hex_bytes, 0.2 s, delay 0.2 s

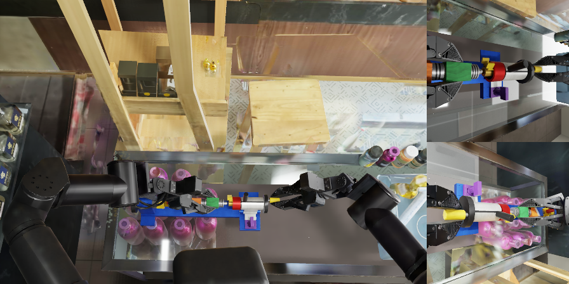R 226 1232 311, -71 70 0, 1 1 100, 17. L 14 1254 307, 69 72 0, -1 1 -100, 30. Camera 1342, 2 92 39, 100 -2 0

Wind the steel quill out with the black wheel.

7CC834835800800800FFF80F7F27EC808807801FFF
